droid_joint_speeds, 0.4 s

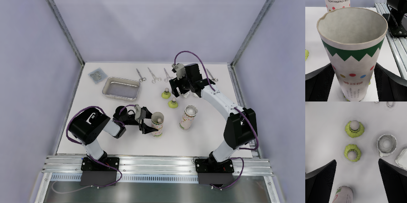R joints 22 94 77 -27 -9 -11, 397 -118 171, 58 42 -70, 60 -80 2, 75. L joints -34 98 20 79 59 0, 195 6 126, -3 -100 0, -100 3 1, 64. Camera -171 16 963, 52 1 -86, 1 -100 -1

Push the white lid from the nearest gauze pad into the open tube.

[-0.14, 0.26, 0.02, 0.23, 0.07, 0.07, 0.05, 0.00, 0.00, 0.00, 0.00, 0.00, 0.00, 0.40]
